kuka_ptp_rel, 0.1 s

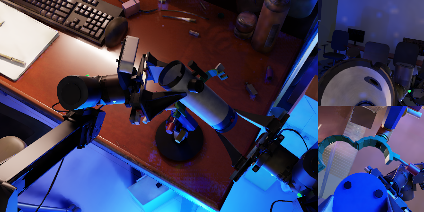R joints 16 60 27 34 -32 157, 311 -122 242, 67 74 1, -69 62 -38, 56. L joints -24 103 70 70 64 -42, 342 -20 345, -3 -97 24, -98 7 17, 56. Camera 2 -4 879, 48 4 -88, 2 -100 -3

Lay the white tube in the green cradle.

R: PTP_REL {A1 0.22, A2 0.08, A3 0.46, A4 -0.36, A5 0.26, A6 -0.01}
R: GRIP(15.4)
L: PTP_REL {A1 0.00, A2 0.00, A3 0.01, A4 0.01, A5 -0.05, A6 0.00}
L: GRIP(15.4)
